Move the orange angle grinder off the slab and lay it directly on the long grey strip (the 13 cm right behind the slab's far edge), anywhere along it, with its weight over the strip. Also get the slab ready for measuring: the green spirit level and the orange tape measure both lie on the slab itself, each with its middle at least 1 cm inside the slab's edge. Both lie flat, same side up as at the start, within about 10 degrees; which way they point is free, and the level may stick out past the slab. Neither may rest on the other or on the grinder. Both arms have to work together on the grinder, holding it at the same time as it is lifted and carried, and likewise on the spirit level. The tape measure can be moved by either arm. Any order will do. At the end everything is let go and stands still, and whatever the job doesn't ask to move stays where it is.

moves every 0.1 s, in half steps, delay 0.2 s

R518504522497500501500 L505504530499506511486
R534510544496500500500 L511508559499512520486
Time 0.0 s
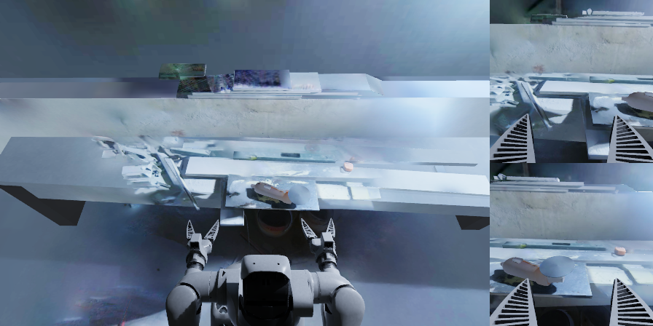C557 R573806372502538592600499498119e542757217 L443808373503539592600498498119e438753214

R536504554496502500500e546596547 L512502569501512521493
R534502557e553596555 L515498572501512521486
R538504559496500500500 L516504575500514522486
R537506556 L513502572500512522493
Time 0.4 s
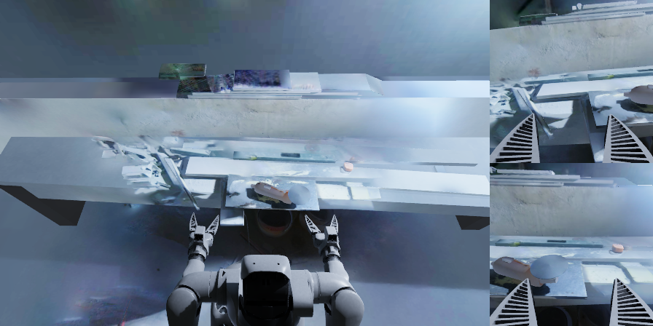C557 R580808380503542591600499497119e547771224 L445810384504542591599512490097e431766223

R536502558497500501500 L514502570500512522487
R538506559496500500500 L514504574500514522486
R535504555496500500500 L512504571500514522493
R537502556496500500494 L512504571500514522486
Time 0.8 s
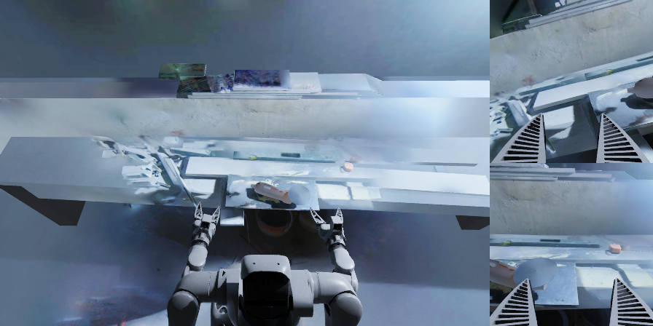C557 R587810389503545589600499497119e554785237 L447812396505543590595525483078e423778238

R540506558496502500494 L512504573499514524486
R537504556497502501500 L512504571500512522493
R537504556497500501500 L511502572502512523488
R541508556496500500500e555524583 L510506574499514524487
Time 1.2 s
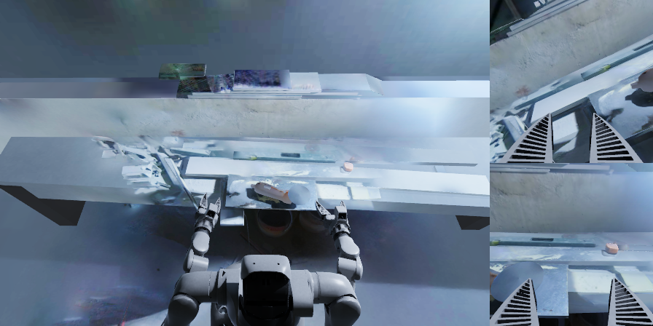C557 R595813401504549587600499496113e563796255 L450813411507545589587540473058e413786261

R540506554496500500500 L507504571500512522493
R545506554494502499500 L504504572502512523489
R546508556494502499500 L508510573499514524489
R540506554 L505508570499512524494
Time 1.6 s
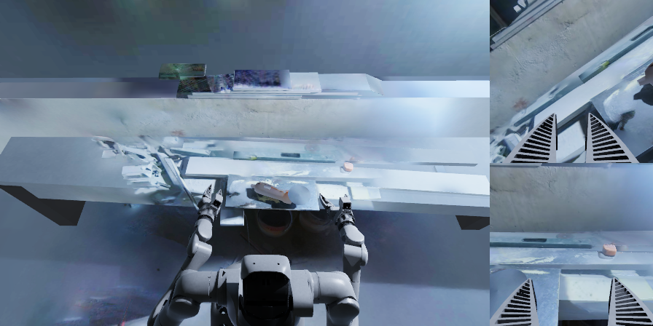C557 R602816411504553585600500496113e572800270 L453816424508546588578553465039e406787280

R538510553496500500495 L504504573502510523491
R539512555495502502495 L504510576499512524491
R538510555495502502500 L504508573500512522495
R533512555495500502500e540490558 L501504574502510523493
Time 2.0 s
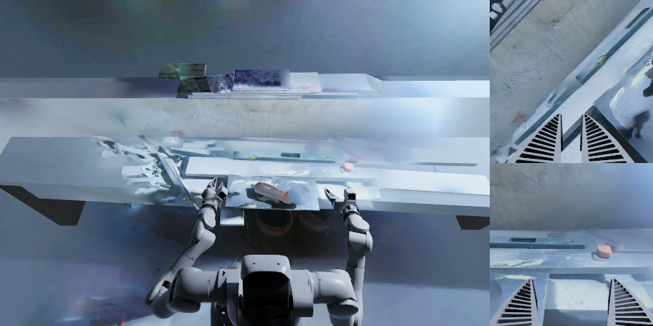C557 R610818419505555583600499495109e578800281 L456819435509549587566562458026e403784295

R537514556496500500500e544486555 L507510575502512523492
R541514552496500498500 L505508574500512522500
R540512554496500500495 L503508575502512523495
R538514557496500500495 L506510577502512523495
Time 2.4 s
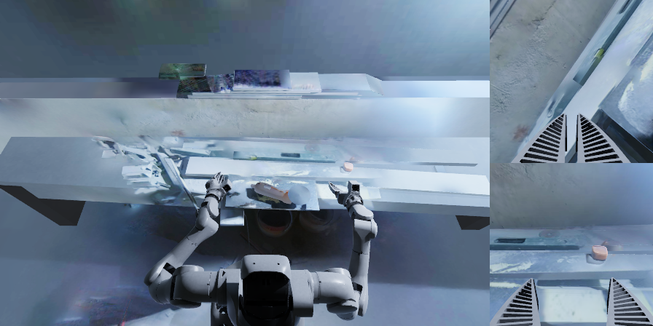C557 R617822429505559581600500494108e585798293 L458823448508551585552571452015e402780311

R538512557496500500500 L507512575500512522500
R539512555496502500500 L507510575501512521500
R541512556496502500500 L509512576501512521500
R539514555 L510516574501512521500
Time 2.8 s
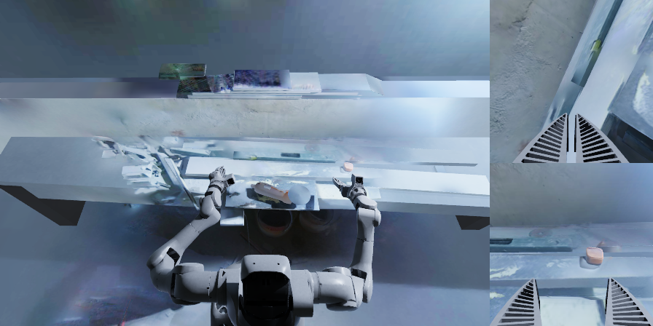C557 R625827440505563578600501493103e591794304 L460829463507554584534578447010e405774326

R544514555496500498495 L512516575501512521500
R542516555494502499495 L512518573500512522500
R543510553 L513516567501512521500
R528502538 L510504547501508512500
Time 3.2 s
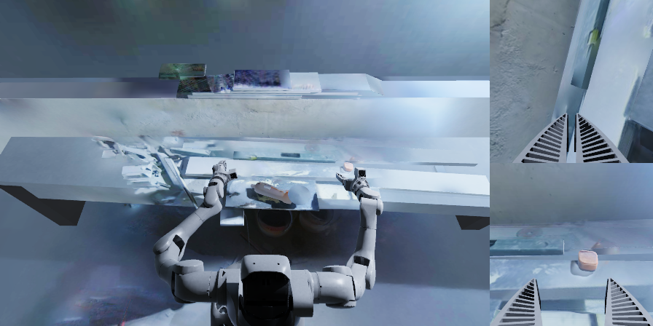C557 R632832450505566575600501493098e594790314 L462835476506555583517581444010e411770337

R523502530498500499500 L508506538500506509490
R520506528e514476530 L509512536499506511490
R521502529 L511512532499506511500
R520502523498502499500 L509506527501506507500
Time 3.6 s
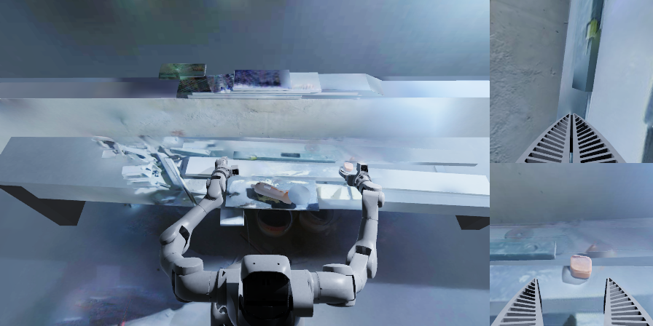C557 R636834456505567574600501492098e595786321 L463837483505556583508582444000e416768344

R513502518 L507504521501504507500
R512498517 L506504519502504505500
R509500513 L507502517500504504500
R507500513 L504502513
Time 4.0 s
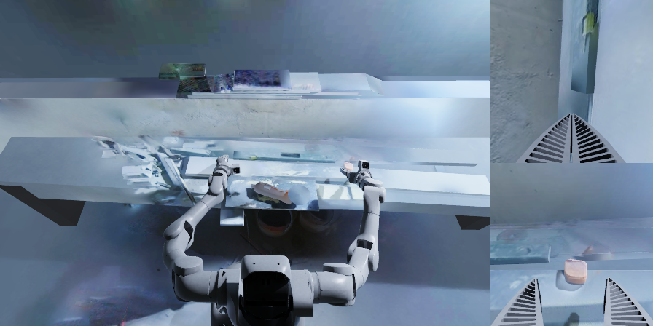C557 R640836459506568573600501491098e597782326 L464839488505556582502583444000e420766348

R508500511 L505500512501502503500
R508500511 L505504512500502504500
R506500510 L505504512
R504500509 L506498510
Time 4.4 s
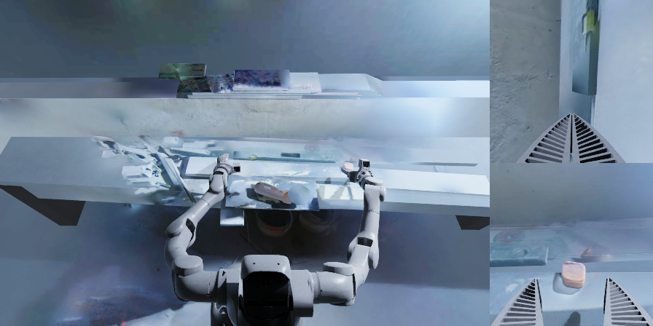C557 R641836461506568573600501491098e597781328 L464840490505557582499582443000e422765350

R502498505 L504498504
R501498503 L504498502
hold
hold
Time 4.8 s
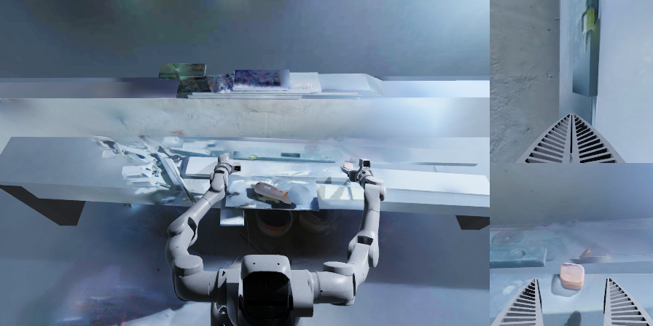C557 R642837462506568573600501491098e597780329 L465840491504557582498582443000e424764351

hold
R502520519498502499492
R502538532498504499492
R500532531
R502526528502502501495
R504524524502502501495
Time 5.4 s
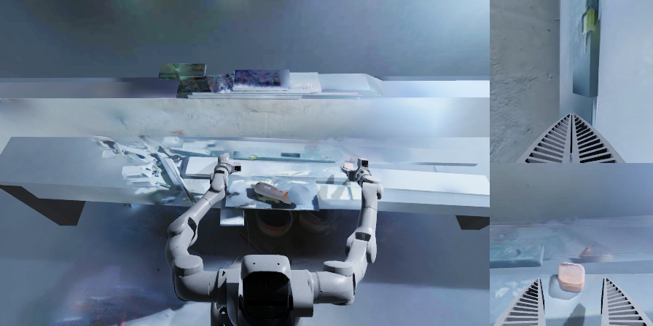C557 R642842466507569572600500490090e594778333 L465840492505557582498582443000e424764351

R500522522
R498516517500502500500
R498512513
R499510511500502500494
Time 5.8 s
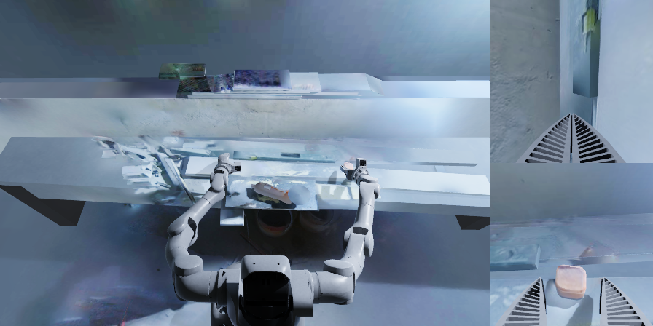C557 R643847470508568572599500489085e592775338 L465840492505557582498582443000e424764351

R501508512500502500494
R501508512
R501508512
R500508509
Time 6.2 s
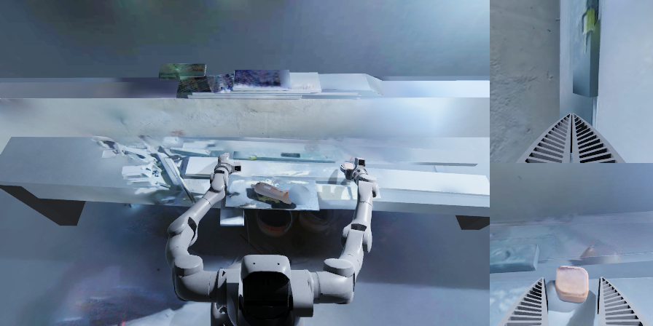C557 R643849472509569572599500488079e591773341 L465840492505557582498582443000e424764351

R498506508
R497502505500500500462
R496500503500500500462
R497500501500500500480
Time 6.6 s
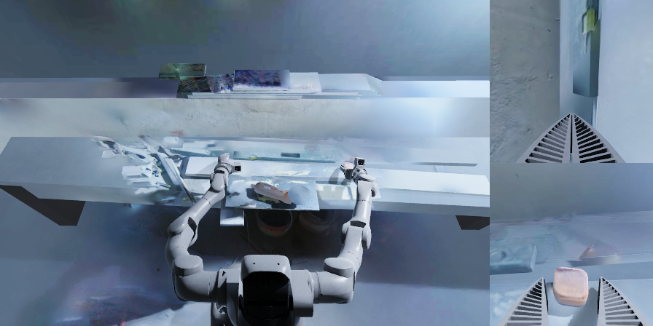C557 R643850473509569572599500488070e590771343 L465840492505557582498582443000e424764351

R497502501500500500491
R498504499500500500491
R500502500500500500491
hold
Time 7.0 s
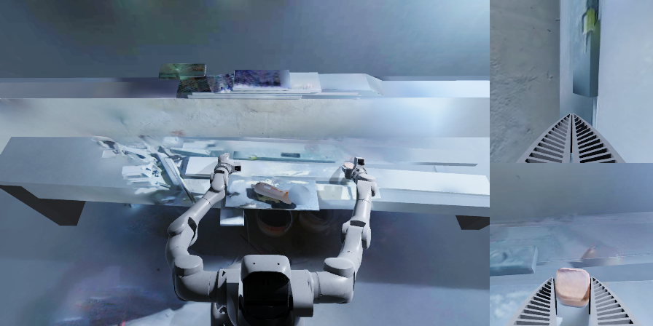C557 R643850473509568572599500488051e590771343 L465840492505557582498582443000e424764351

hold
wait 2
R483478489500496500490
R465456480500492500490
R453464465499488502490
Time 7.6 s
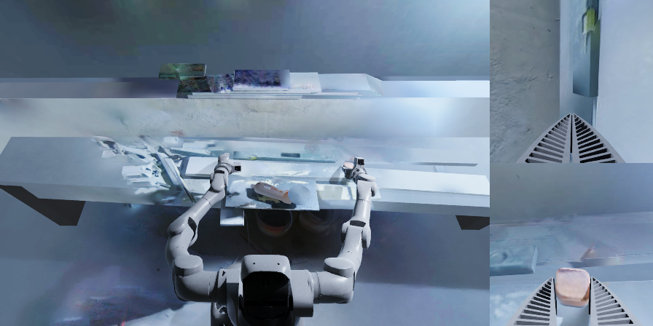C557 R641848473508568573599500489051e591773341 L465840492505557582498582443000e424764351

R443482458499486502490
R445490459499486502490
R443496458497486501490
R441500457498484499490
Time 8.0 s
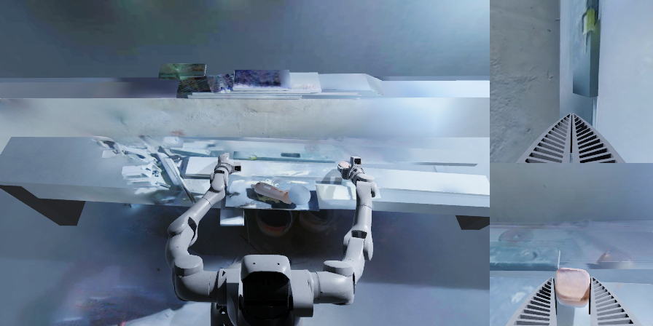C557 R632842468502568573600500497051e592780333 L465840492505557582498582443000e424764351

R440502459500484500490
R441506457499486502490
R439506456499486502490
R440504459499486502490
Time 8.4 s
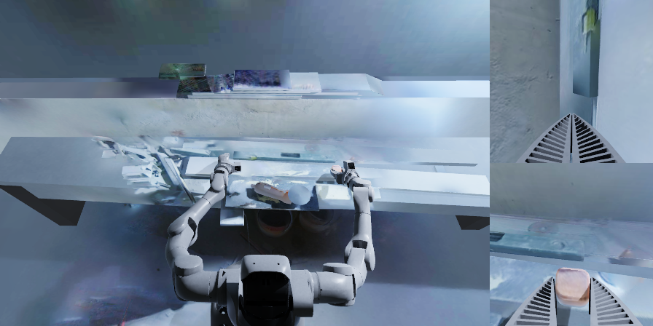C557 R620841461495568573600499508051e594785323 L465840492505557582498582443000e424764351

R440504459499484502490
R438502458499484502490
R440502459499486502490
R438506458499486502490
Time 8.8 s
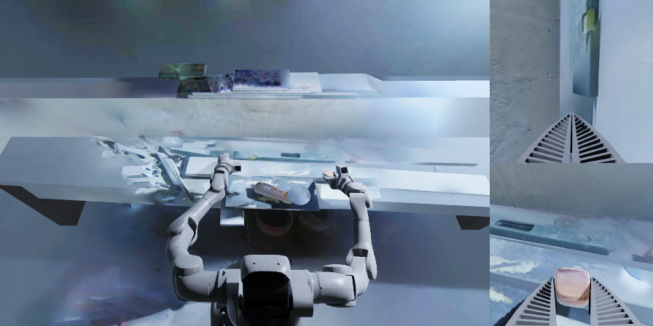C557 R607841454487568572598500519051e595789315 L465840492505557582498582443000e424764351

R442508460500484500490
R447508462500486500490
R465504476500490500490
R469512482499492502490
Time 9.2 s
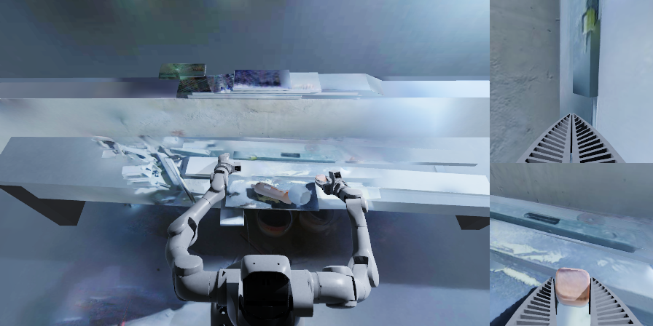C557 R596842447480568570596500528051e596791309 L465840492505557582498582443000e424764351

R474518485499494502490
R472520484499494502490
R475516487
R479512489500496500490
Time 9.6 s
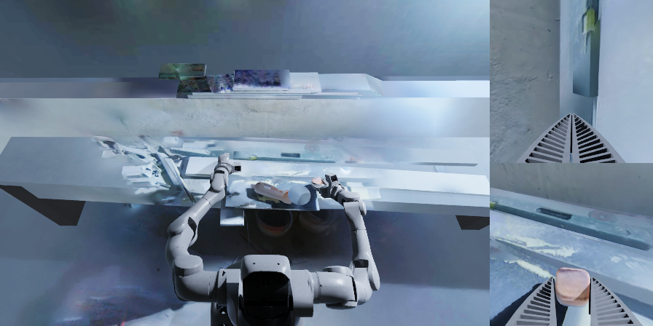C557 R590845443476569569594500533051e596792305 L465840492505557582498582443000e424764351

R484508492
R491504496500496500490
R495508497
R499510497
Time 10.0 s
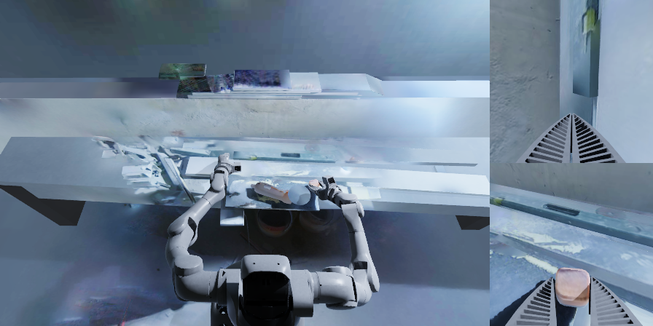C557 R587847442474569568594500535051e595792304 L465840492505557582498582443000e424764351

R498510499
R497512496
R497510496
R497506496500500500529
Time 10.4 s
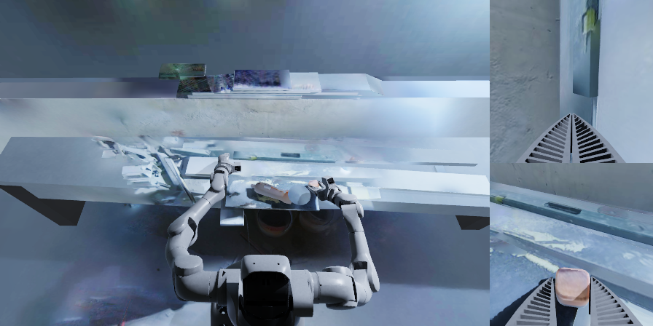C557 R587848442474569568593500536051e595792304 L465840492505557582498582443000e424764351

R496502498500500500529
R498502499500500500520
hold
hold
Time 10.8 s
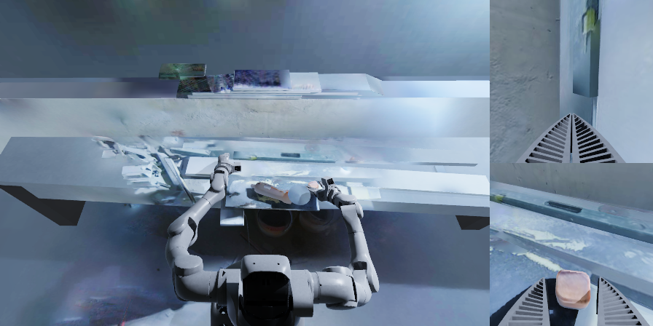C557 R586849442474569568593500536077e595793303 L465840492505557582498582443000e424764351

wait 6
R504470493501500498505
R506442487501498498505
R513438488
R516438495500498496500
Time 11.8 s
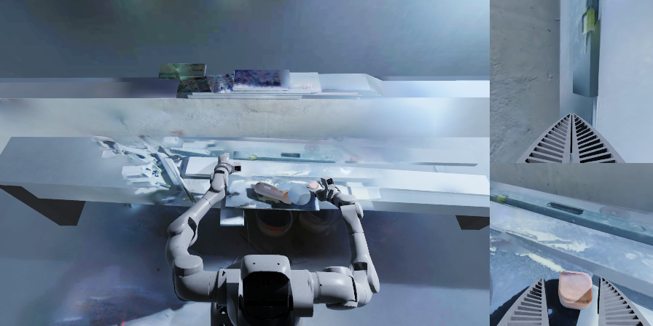C557 R587844441474568568593499536080e596792303 L465840492505557582498582443000e424764351

R520432501501498489500
R523424507504496488500
R529422514504494487500
R535424520504494482500
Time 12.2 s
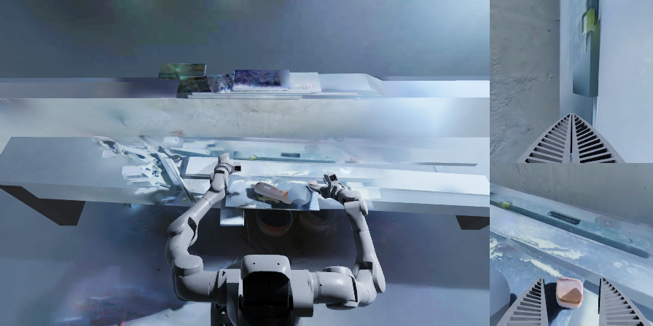C557 R589833440477570568592494538081e601789304 L465840492505557582498582443000e424764351

R531434522503494481500
R537448530504492475490
R546454538506490470490
R553466547508488466479
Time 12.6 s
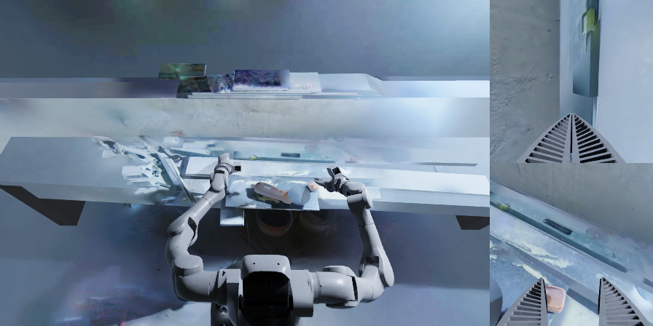C557 R595822444483571568588481543077e608782309 L465840492505557582498582443000e424764351

R555476552508486466486
R554482554508486466479
R555482555509486464487
R555488555509486464481
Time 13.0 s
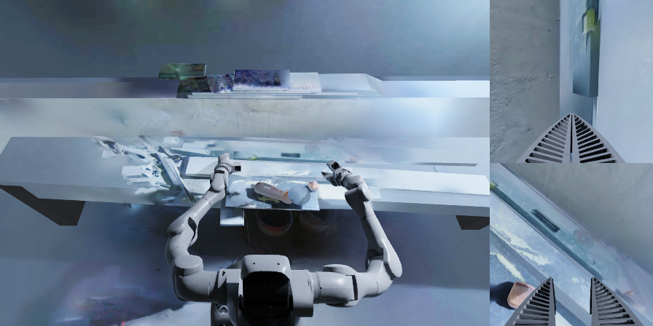C557 R603820451492571570578461549051e613777312 L465840492505557582498582443000e424764351

R555492555509488464489
R553500555508488466483
R553506555508488466490
R553514555508488466487
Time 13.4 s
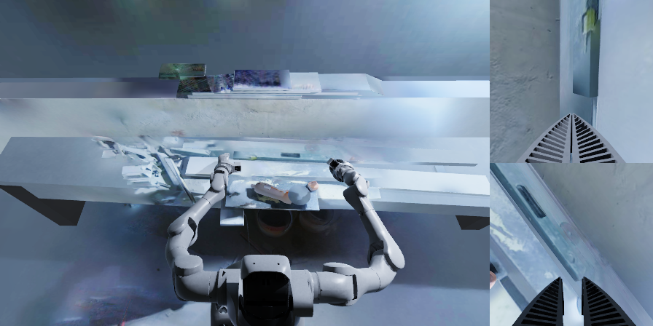C557 R613822460503569572560441554026e615773316 L465840492505557582498582443000e424764351

R547522553507488468493
R529512537505492480500
R528514534505492480500
R533524537507492477500
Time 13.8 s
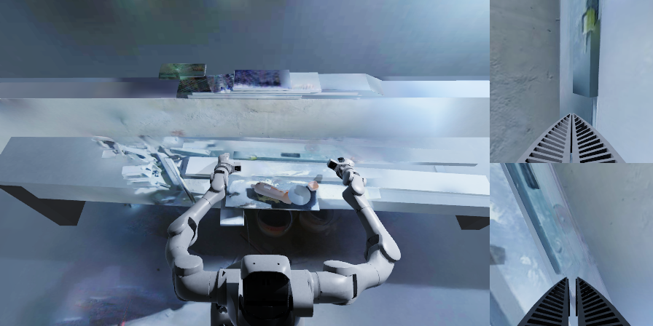C557 R623828469512565576540427556010e613773320 L465840492505557582498582443000e424764351

R530528535505492480500
R523520530504494484490
R519514525504496488490
R513510522503496490500
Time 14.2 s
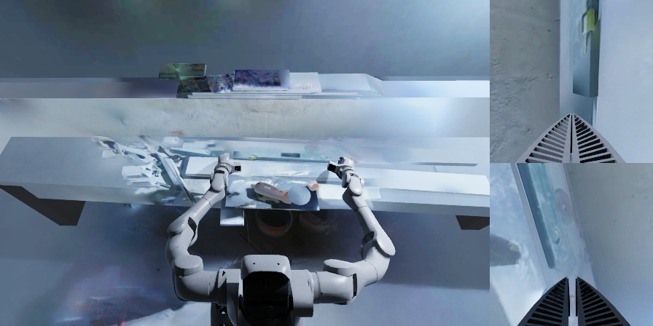C557 R629835475517560578524420555000e609774323 L465840492505557582498582443000e424764351

R512508517502498492500
R510504516503498495500
R509502513503498495500
R508502511
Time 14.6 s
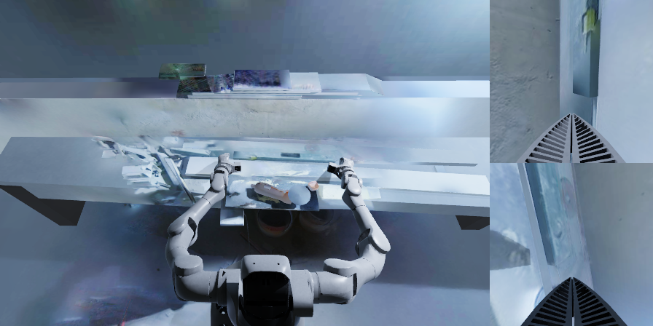C557 R631838478519558579519419555000e607775326 L465840492505557582498582443000e424764351

R505500512502498496500
R505500512503498495500
R506500510
R504500509
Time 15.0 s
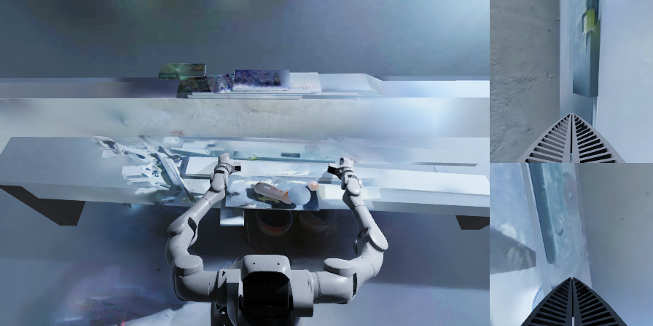C557 R632840479519557580515418555000e605775327 L465840492505557582498582443000e424764351

R504496509
R502492505
R502492505
R503492504
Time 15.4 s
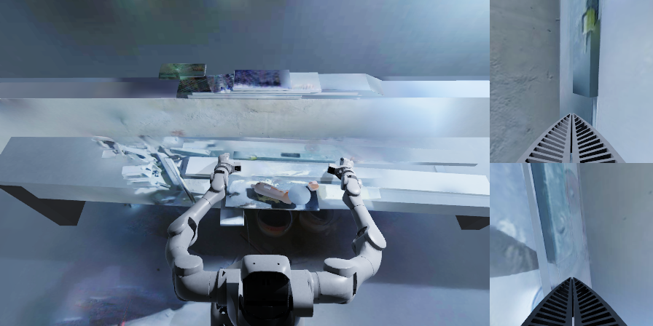C557 R633841480520556580514417554000e604775328 L465840492505557582498582443000e424764351

R503492504
R501494503
R502496501
R502496501
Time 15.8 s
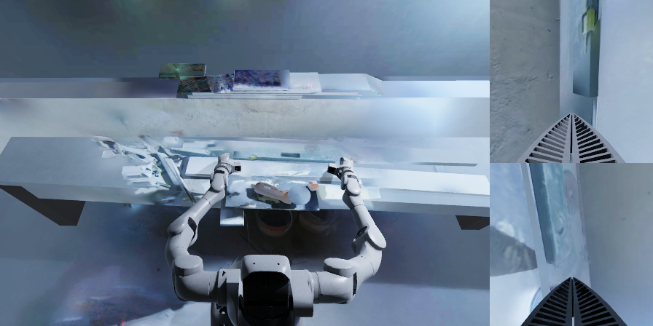C557 R633841480520556580514417554000e604775328 L465840492505557582498582443000e424764351

hold
hold
hold
hold
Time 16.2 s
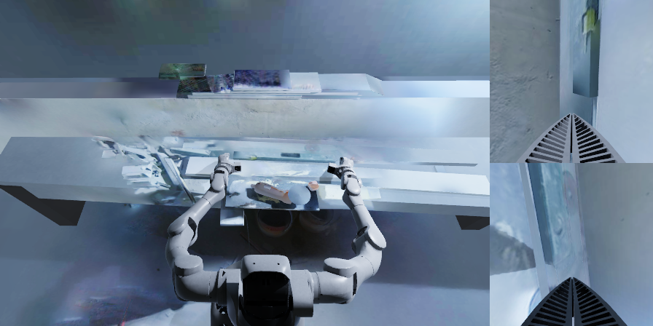C557 R633840480520556581514417554000e603775329 L465840492505557582498582443000e424764352

hold
R503520513501500498500 L504520511
R504542524 L507540521
R490552529 L513548522
R485542530 L518544522
R477528524 L522530513
R469516518 L528518507
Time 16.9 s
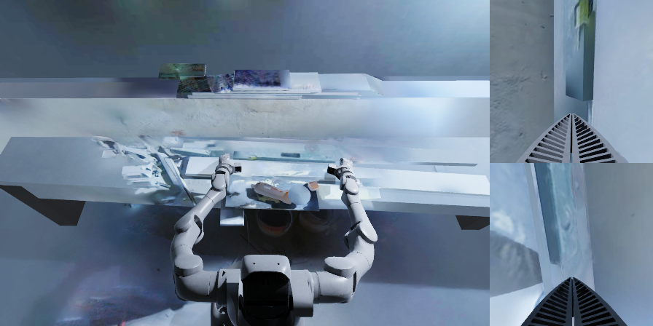C557 R635848484521556580514417554000e596775335 L466848495504556582497583444000e431764354

R466508510 L528508503
R467506504 L530506499
R476508499 L523502498
R479514496 L519502498
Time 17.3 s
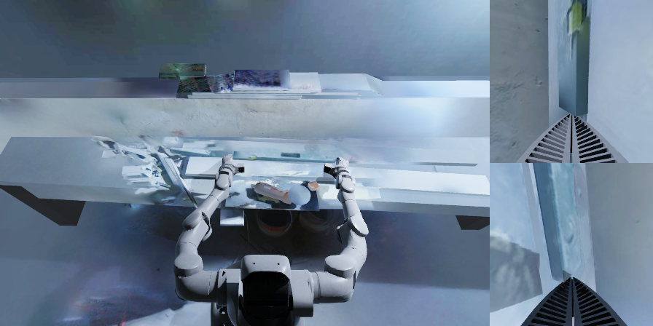C557 R630850487521555581514416553000e590775340 L470851497504556582498583444000e439763357

R480504495 L517494493
R479494492499496502500 L517484488
R480492477494492504500 L515482461496502500500
R479494462491490504500 L514486436494502499500
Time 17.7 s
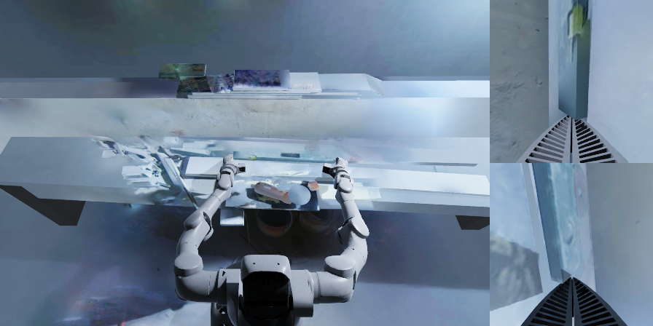C557 R631849486522555580513417553000e593775337 L470850496503557582498582443000e437764355

R479498456493490505500 L514494422492502498500
R477506453493492505500 L512502419492500498500
R477510457492492503500 L513502430492500498500
R476510459492492503500 L513502430492500498500
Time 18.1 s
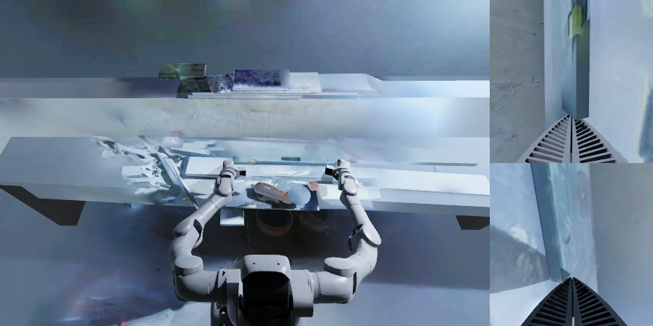C557 R631847478519560578512420558000e602776329 L470848483501561579498579439000e427768350

R477508457493492505500 L512498428492502498500
R478508460493492505500 L513500433492502498500
R477510457491490504500 L514502431492502498500
R477510453491490504500 L513502424492500498500
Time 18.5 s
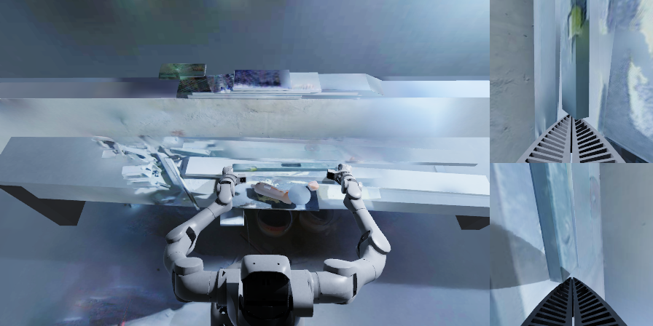C557 R630847470516563576511423563000e609775322 L470848470500565576499576435000e420771344

R476510459491492504500 L513504433494502499500
R474514462493492505500 L513508439494502499500
R474518462493492505500 L513512439494502499500
R487520473494494504500 L504512455
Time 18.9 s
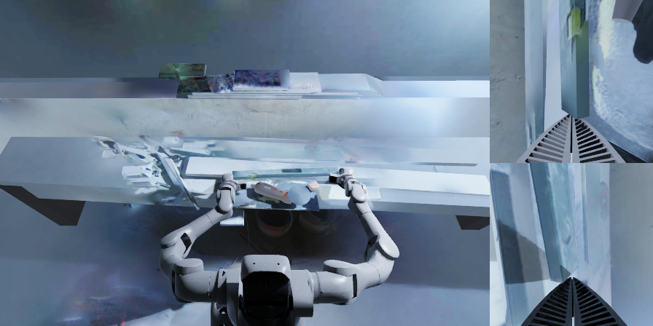C557 R630848464513567573510426566000e613773318 L470848459499568573500573432000e416772340

R494518486496494503500 L493514474
R506498496 L482496487
R521480499 L472478493
R503454499495498502514 L481454497492500498514
